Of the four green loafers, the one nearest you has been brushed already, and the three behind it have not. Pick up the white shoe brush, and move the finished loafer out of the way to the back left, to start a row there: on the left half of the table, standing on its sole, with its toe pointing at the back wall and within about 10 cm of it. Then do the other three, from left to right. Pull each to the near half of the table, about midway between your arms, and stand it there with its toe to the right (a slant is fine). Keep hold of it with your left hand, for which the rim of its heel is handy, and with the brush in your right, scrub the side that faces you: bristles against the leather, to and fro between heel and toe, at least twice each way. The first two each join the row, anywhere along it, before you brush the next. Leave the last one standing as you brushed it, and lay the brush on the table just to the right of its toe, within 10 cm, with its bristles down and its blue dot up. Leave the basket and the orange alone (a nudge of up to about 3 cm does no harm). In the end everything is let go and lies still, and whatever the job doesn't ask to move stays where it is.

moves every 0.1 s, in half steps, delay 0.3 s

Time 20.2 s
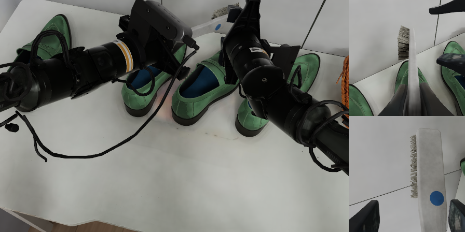C561 R524632375492536593485592463057 L503630367569535563569494428009

R501506504 L505498495
R497502503 L503496495
R494504501 L503498497
R494504501 L503498497
R494504501 L501498498
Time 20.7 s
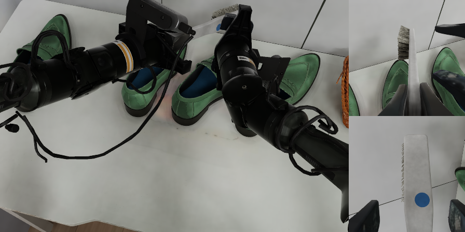C561 R524636374500538593483591463057 L503630367569535563571484432009

R494504501
R496502501
hold
hold
hold
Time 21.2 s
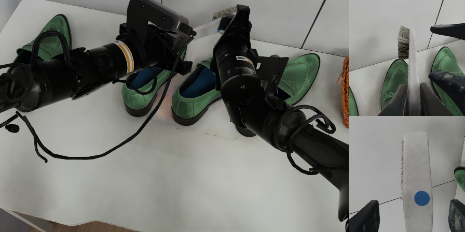C561 R524636375500538592484591462057 L503630367569536563571484431009

hold
R502506510
R506514519502498500500
R512526542504498499500
R516534560504498499500
R515532562
R511528555
R508518541
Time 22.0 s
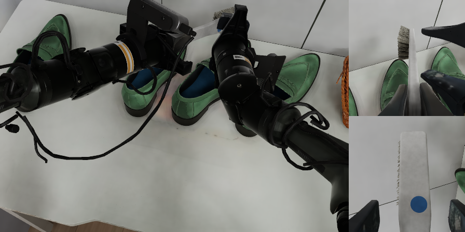C561 R524639379500537593485592464057 L504630367569535563571484431009

R503512530
R502506516
R500504508
R501502504500498500460
R500502502500498500460
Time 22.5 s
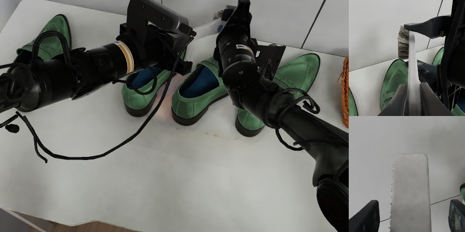C561 R527644388501536593485592465057 L504630367569535563571484431009

R500502502500498500460
R500502502498498500471
R500502500498498500471
R498502500500498500471
hold
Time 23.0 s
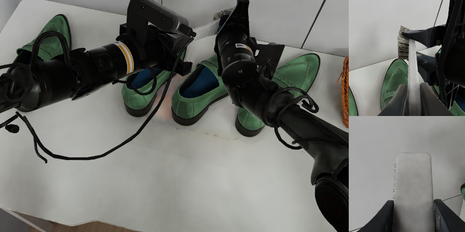C561 R527644389500536593485592465031 L503631366569536563571484431009

hold
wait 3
L502498500500498498530
L502498500500498498530
L502500500500500500521
R504498499 L502506500
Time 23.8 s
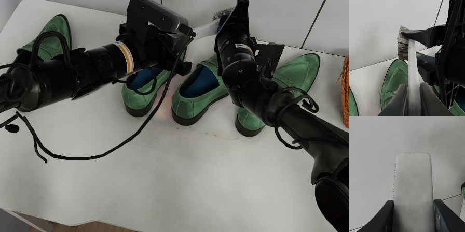C561 R526644389499536593485592465031 L503630367569535563571484431013

R504496499 L502506500
R502496500 L500506500
R504496499 L500506500
R504498499 L489500490
R504498499 L479496482
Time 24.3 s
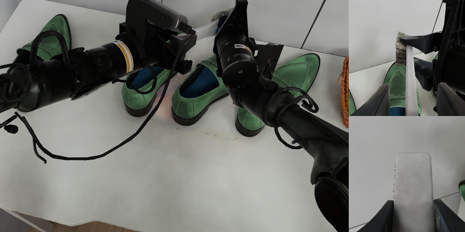C561 R526645389498536593485592464031 L503629367570534563571484431038

R504496499 L456486463
L437482449500496500500
L426488454502492501492
L422498465505488505492
L419520494502482516495
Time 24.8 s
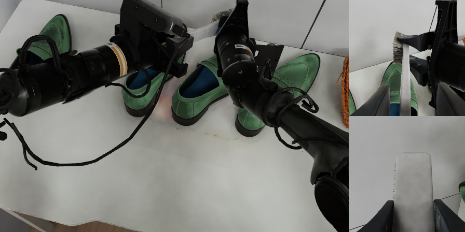C561 R526645389499536593485592464031 L501627362570534563570484430038

L411536517496476526500
R498496492501498494490 L404566547485466541500
R496496484501494487490 L400590564475458553500
R495498477502488467490 L412606574467454559500
R489498470506480447490 L425616573459452563500
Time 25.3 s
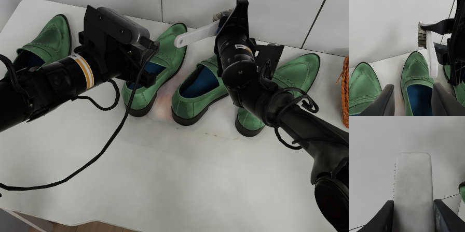C561 R526645389499536593485592464031 L486627359561537570577491437029

R486500466508472430490 L448622551455454562500
R484500467510468422490 L468620528452458556500
R486500468513466417490 L490612500453468546500
R489498470515466414490 L503606485456474539500
R489500470515466414490 L504584483467484526500
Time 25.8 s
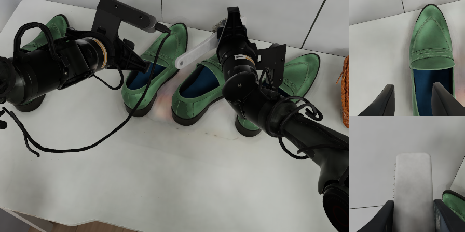C561 R527645383499535594516593466031 L472646373518570569591514462029

R489500470517466414490 L499564486477490518500
R489500470517466416490 L494538491488494509500
R488502468517466416490 L492520494493496506500
R488502466519464415490 L492510494495498505500
R489504463520464417490 L490508494495498505500
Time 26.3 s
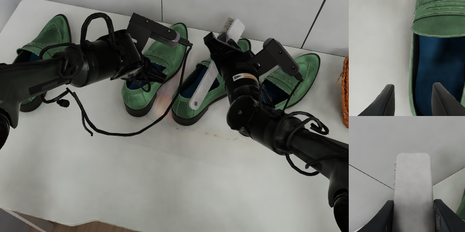C561 R526647377494529595572568484031 L474663372494585552592525470029

R490508459520462417490 L490510494495498505500
R490510457522462419490 L490510494495498505500
R493514454523460421490 L493508496
R491516451523458421490 L495506497
R491520443523458423490
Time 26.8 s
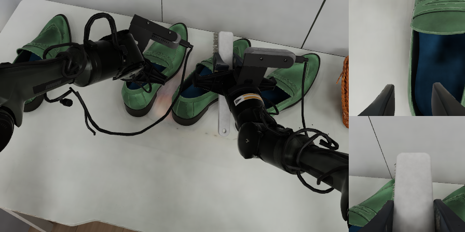C561 R524649368482525595598517514031 L474664372493586551592526470029

R490522439523456423490
R490526432524454427490
R491530428524452427490
R491536418524450429490
R492540412525448431490
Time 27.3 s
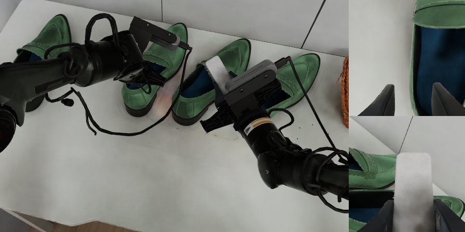C561 R523653356466527590582461542031 L473665371491586550592527470029

R494544403526444434490
R496546396524442437490
R498550384525438439490
R500552375523436441490
R502554368522436446490
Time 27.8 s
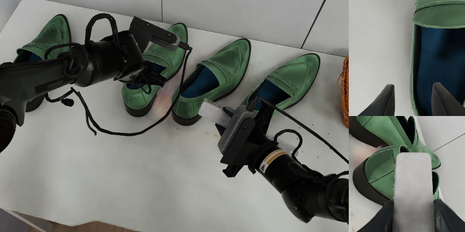C561 R523662338449535578533424556031 L473665371491586550592527470029

R504554368521438450490
R505552388518446461490
R504548411514454470490
R502540446508468482490
R499538469504480489490
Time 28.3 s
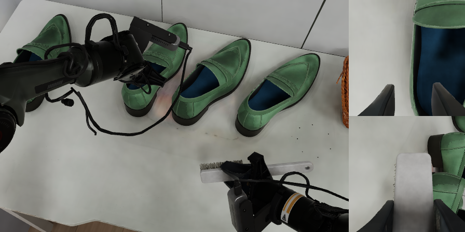C561 R524672312434548557476414545031 L473665371491586550592527470029

R499526486499490496490
R500516490
R499510494
R499508494
R499508494
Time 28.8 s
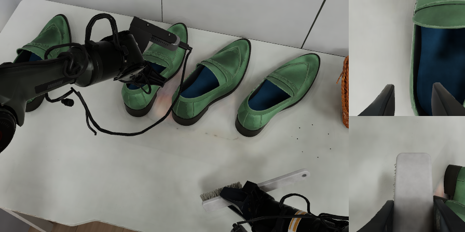C561 R524678303430553548458415532031 L473665371491586550592527470029

R499508494
R499508496
R499504496
hold
hold
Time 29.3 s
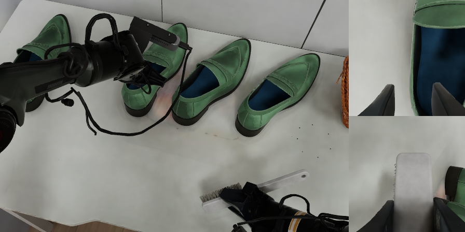C561 R524678303429553547458415533031 L473665371491586550592527470029

hold
L499510506
L497520515
L496540528
L499554541501502498500
L500552545503504495500
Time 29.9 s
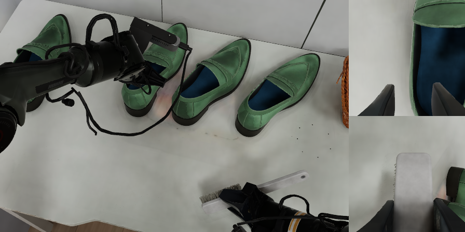C561 R524679302429553547459415533031 L473666371491587549591527470029

L501546541503504495500
L503530532505502497500
L504520528505502497500
L506510519
L505506511
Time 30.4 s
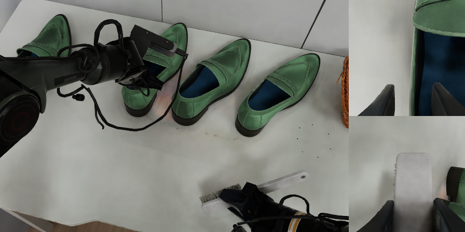C561 R524679302429553547459415534031 L471677377491588547591527469029

L506502507501500498471
L505502505501500498471
L505500505501500498487
L503498505501500498494
L501498506501500498495
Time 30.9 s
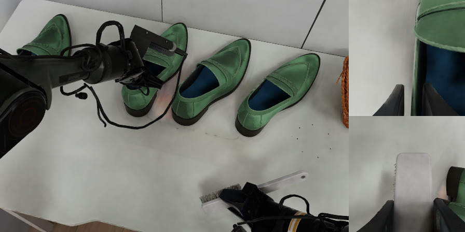C561 R524679302429553547459415534031 L471679379491587549591527469011

L503498505501500498495
L505478503
L505458503
L503440503
L501424504
L499432506
L502444508508500498495
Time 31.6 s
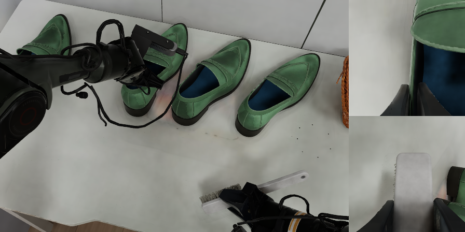C561 R524679302429553547459415534031 L471679379492588547591526468006

L506456509507500496496
L506460509507500496496
L506460509509500496496
L509460510509502494496
L508464508507502494496
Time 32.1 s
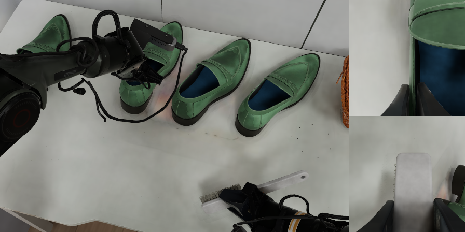C561 R524679302429553547459415534031 L471675378490588546591527468005

L506478507505502497496
L505490503
hold
hold
hold
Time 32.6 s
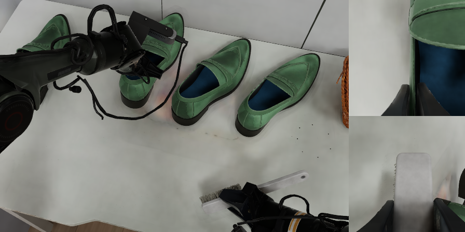C561 R524679302429553547459415534031 L471670380492587549591526469005

L501486498500502498496
L499472496499504496496
L493438479498512492496
L486412464497516488496
L479394435497528486496
L477392411498538484496
L487408392499548486496
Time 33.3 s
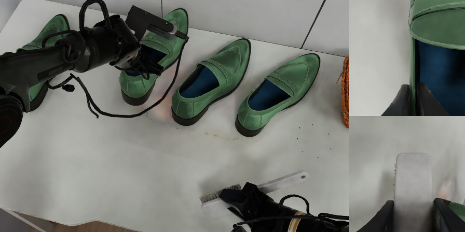C561 R524679302429553547459415534031 L472663378497587549591523465005

L500424385501554487496
L521452386502562491496
L534474389503566493496
L550506404503568497496
L564530413502570501496
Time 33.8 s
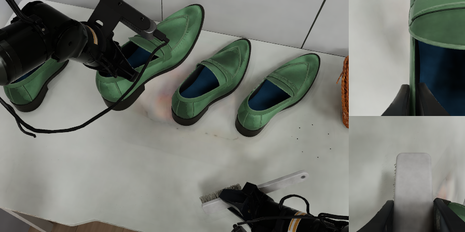C561 R524679302429553547459415534031 L470640360521585548578515439005

L577566435503572505496
L585586451504572507496
L587612476504566509496
L583632487502560510496
L565630497500546508496
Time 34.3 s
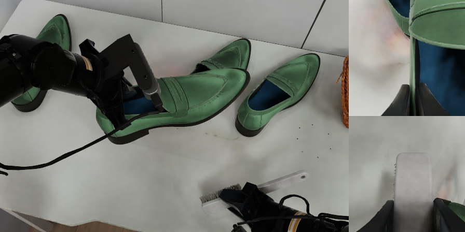C561 R524679302429553547459415534031 L480642341542584533538517409005

L548620501497534507496
L529596499497518505496
L516578498497510503496
L509562496
L504556491494500499496
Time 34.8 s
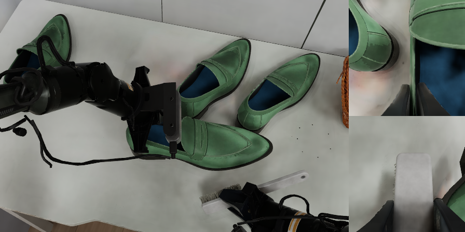C561 R524679302429553547459415534031 L494665340546587519500522402005

L499550488492498500496
L497546486490498500496
L496536484490498500496
L494528485490498500496
L494524485490496502496
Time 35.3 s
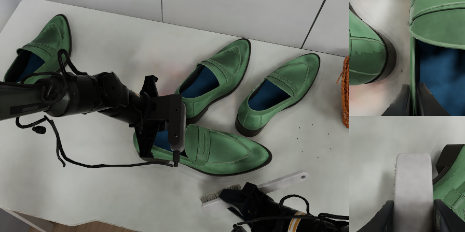C561 R524679302429553547459415534031 L496674341547586519496524403005

L494522485490496502496
L494522483488496503496
L494522483488498503496
L496520482490500502496
L497514486492500502496
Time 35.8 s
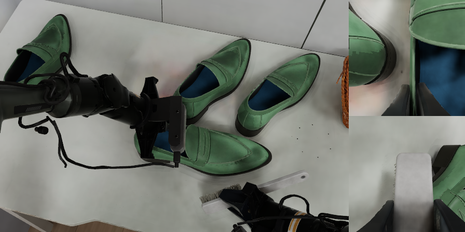C561 R524679302429553547459415534031 L496675341547586520497524403005

L498506492
L501502494
hold
hold
hold
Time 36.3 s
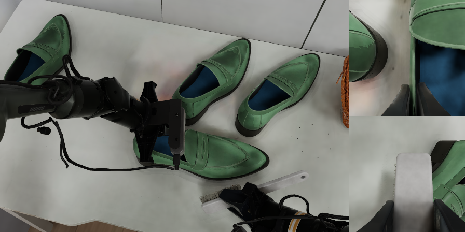C561 R524679302429553547459415534031 L495677340546587518498521402005

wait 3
R505506511500498498490 L500506500
R509510522500496498490 L500514500
R518520543497492497490 L500522502
R527530562494490493490 L499524502
R525528562494490493490 L497516505
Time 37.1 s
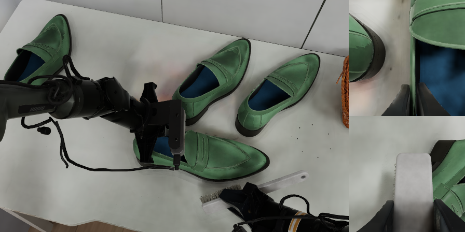C561 R524679303429553546459415533031 L496678339546587517498520402005

R521522555494494493490 L497516505
R515514546497496495490 L497514503
R511510540 L497514503
R492506528500498498490 L497514503
R476502522504498499490 L497514503
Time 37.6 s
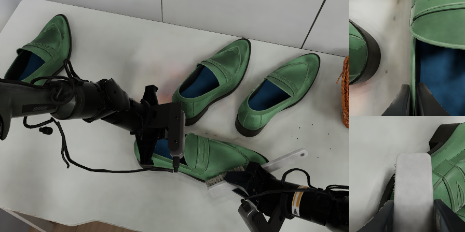C561 R528682313427554541456416532031 L496679339548587515497519402005

R441496520511514504490 L496512501
R410494521516528507490 L498512500
R392490521518538506490 L498510500
R390488523520544508490 L498510500
R412488529518548506490 L498510500
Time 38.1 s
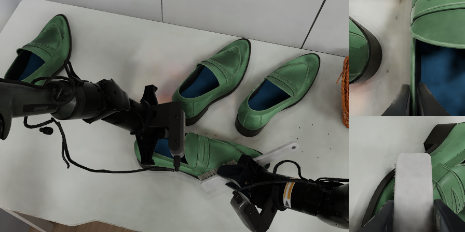C561 R522682316427553542457415531031 L496680339548586516498519402005

R436488533516550507490 L498510499
R481488533511542504490 L498510499
R517488527505530503490 L498510499
R562492520498504500490 L498510499
R600498516491484498490 L498510499
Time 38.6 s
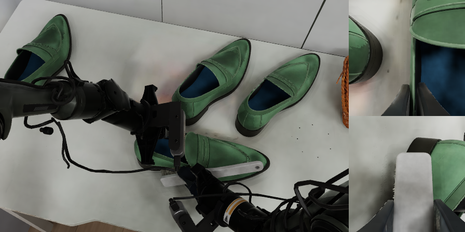C561 R503683316441548564466412534031 L496680339548586516498519402005

R627504516485472497490 L495510497
R634512512480466494490 L495510495500506502496
R610512507482464492490 L494510493500508502496
R584508501488464491490 L494508493500506502496
R531500503497474495490 L494508493499506502496
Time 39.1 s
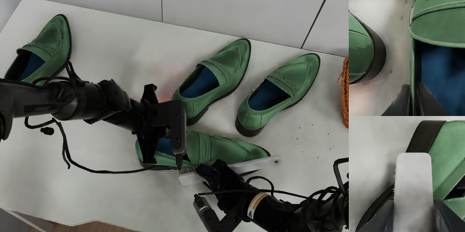C561 R516682317435551557463414534031 L496680340548586518501520402005

R494496508503484497490 L494508493
R445492513511508502490 L495508495
R411490517515526505490 L495506497
R395490516518538506490 L497506497
R391488517520542508490 L497506497
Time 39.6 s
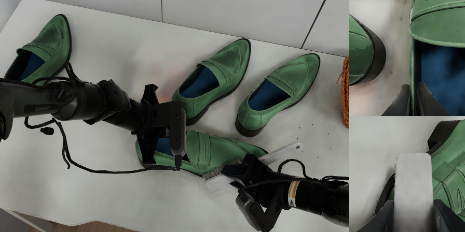C561 R525682317426554540456416532031 L496680340548586518500521402005

R415490522518546506490 L497506497
R438492527515550505490 L497506497
R485494524509540502490 L497506497
R521496518502530500490 L497506497
R564500512496502499490 L497506497
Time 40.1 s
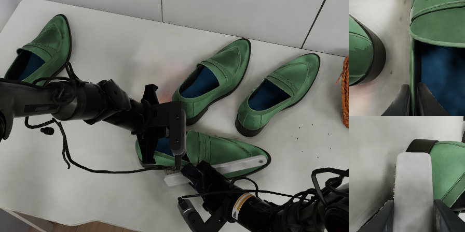C561 R504682317437548561465412532031 L496680340548586518499521402005

R600504506489482496490 L497506495
R625508510483470496490 L497506495
R632512510480464494490 L497506495
R612512505482464492490 L497506495
R586508500488464491490 L497506495
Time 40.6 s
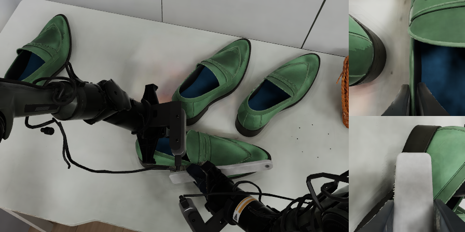C561 R510682317438549562465413534031 L496680340548586518499521402005

R534502504496474493490 L497506495
R494496508503484497490 L497504495
R445492513511508502490 L497504495
R411490517515526505490 L497506495
R393488515518538506490 L497506495
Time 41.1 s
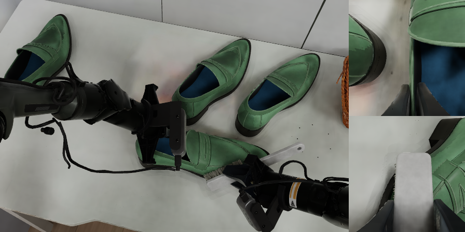C561 R527683316427555541456416533031 L496680340548586518499521402005

R391486517520542508490 L497504495
R415490522516546507490 L497504495
R438494525514550505490 L497504495
R485496524507540503490 L497504495
R521496518502530501490 L497504495
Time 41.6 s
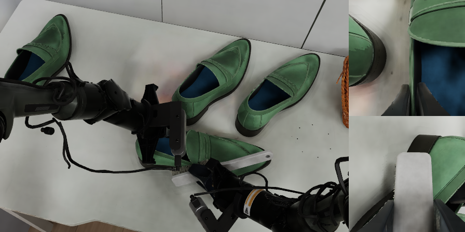C561 R507682317433549556463413531031 L496680340548586518499521402005

R566500509495502497490 L497504495
R600504506491482496490 L497504495
R625508508485470495490 L497504495
R632514510480464494490 L497504495
R610514505482464492490 L497504495
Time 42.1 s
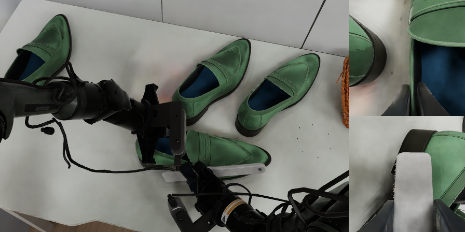C561 R506682317442548566467412534031 L496680340548586518498521402005

R584510501486462491490 L497504495
R541502490494478493490 L497504495
R510498479499494494490 L497504495
R475490454505508497490 L497484495
R455486428506516501490 L497464495
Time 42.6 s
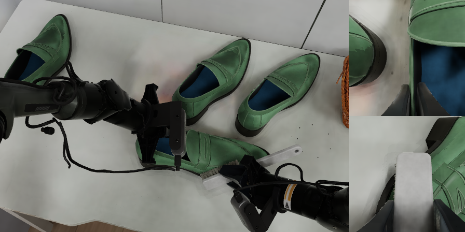C561 R526683316428554543457416534031 L496680340548586518498521402005

R458486434508516500490 L497448495
R469484456509514502490 L501432496
R486486485508510500490 L508436498499494494496
R495490497506506501490 L514442507502492491496
R499494502 L522444515505490486496
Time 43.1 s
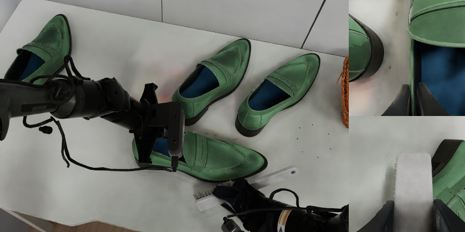C561 R521682304430555546458416535031 L494679339545588516494520402005

R499496504 L524444517505490486496
L524444517505490486496
L525444519505490485496
L525450519507490486496
L521462518507492488496
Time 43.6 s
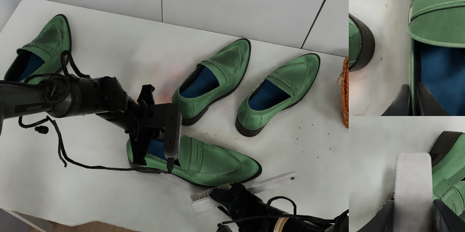C561 R519680303431553550459415534031 L492678337542590513492517402005

L513478511504494493496
L506492507
L501498506
L499498506
L499498504
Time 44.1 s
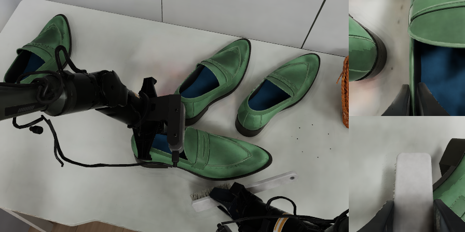C561 R519680303431553550459415534031 L495672338546587515496519402005

L499500504
L499500504
hold
hold
hold
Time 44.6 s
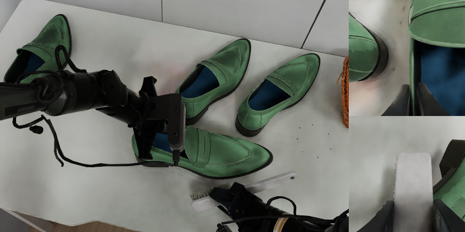C561 R519680304431553550459415533031 L495672339547587516497519402005

L494490499504498499496
L491480498509494496496
L467450491513484495496
L445428484515476492496
L413408479509464494496
L391398482503456495496
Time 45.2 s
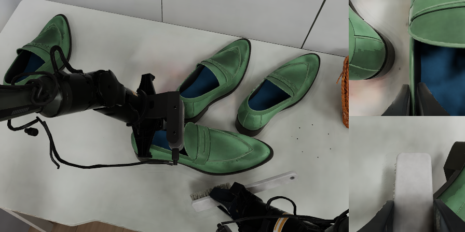C561 R519680304431553550459415533031 L495668340548585520500523403005

L378414496493444497496
L376434504487440499496
L384468523484432500496
L394486539482428500496
L406510565485422499496
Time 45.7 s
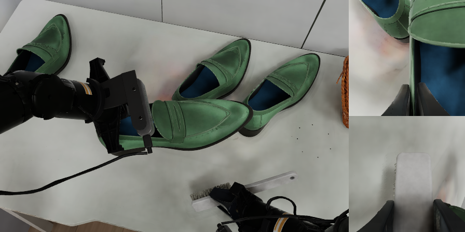C561 R519680304431553550459415533031 L477648337544582538528528408005

L413526586487418499496
L425552600492420500496
L433566608494426501496
L440574614501432504496
L442578620503436505496
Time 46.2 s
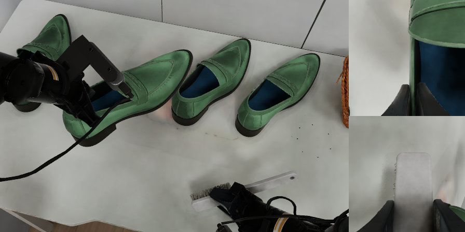C561 R519680304431553550459415533031 L456648347520587544572517432005

L443580618507446504496
L444580612510454506496
L456572586510470506496
L470564565507482504496
L483550541507492503496
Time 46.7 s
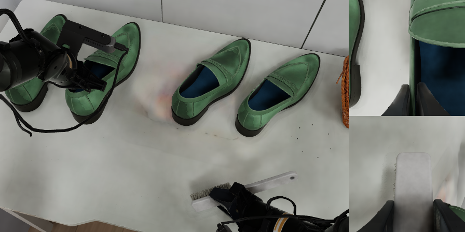C561 R519680304431553550459415533031 L443665367494590544594519473005

L494540526507500503496
L500528518506502501496
L503524512504504501496
L501518506
L499512502
